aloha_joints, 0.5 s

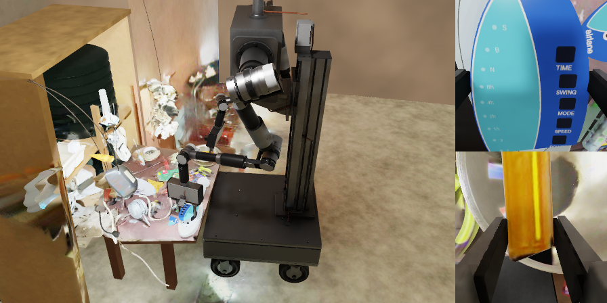R joints 75 -87 -105 -97 -6 69 27, 290 -241 87, 23 -3 -97, -18 -98 -1, 25. L joints -68 -112 112 -95 27 83 -93, 340 214 68, 0 0 -100, 96 -27 0, 69. Torso joints 492. Base. Camera 28 1542 1319, 8 -82 -56, -100 -10 0
[-1.195, -1.951, 1.962, -1.661, 0.476, 1.444, -1.620, 0.84, 1.311, -1.517, -1.830, -1.686, -0.113, 1.208, 0.475, 0.31, 0.492, 0.000, 0.000, 0.000]

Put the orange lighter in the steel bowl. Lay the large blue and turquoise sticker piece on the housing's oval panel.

[-1.187, -1.890, 2.015, -1.623, 0.445, 1.409, -1.886, 0.82, 1.362, -1.512, -1.787, -1.552, -0.088, 1.156, 0.498, 0.00, 0.492, 0.000, 0.000, 0.000]
